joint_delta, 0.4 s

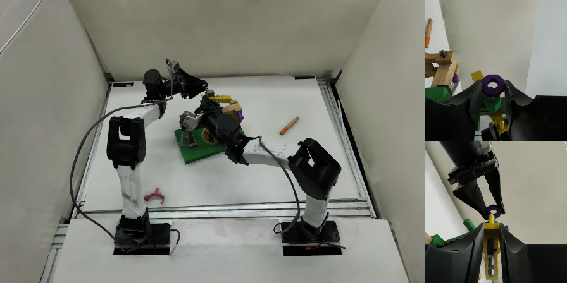R joints 51 105 67 43 17 -66, 405 71 286, 83 56 8, 17 -39 91, 18. L joints -7 124 88 39 62 -95, 500 76 271, 36 -93 3, 1 3 100, 28. Camera -191 23 964, 53 2 -85, -1 -100 -3

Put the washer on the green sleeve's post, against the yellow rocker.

R500500500500500500482 L500503503499502495472
